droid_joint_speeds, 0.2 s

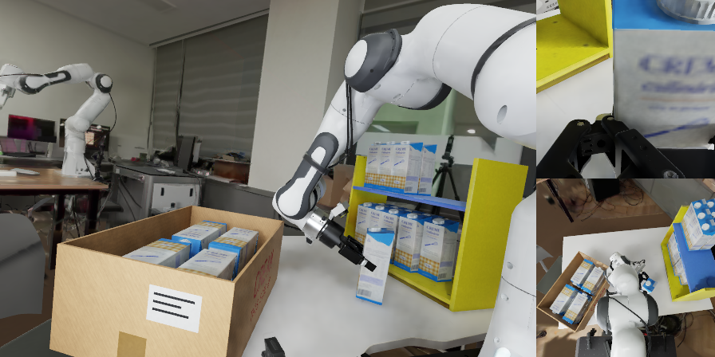R joints -3 57 7 -89 -48 88 -24, 489 -162 98, -56 -72 -41, -79 61 0, 68. Camera -176 382 359, 96 -29 -7, -28 -95 12

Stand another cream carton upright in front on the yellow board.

[0.03, -0.25, 0.05, -0.12, 0.04, -0.14, -0.07, 0.67]
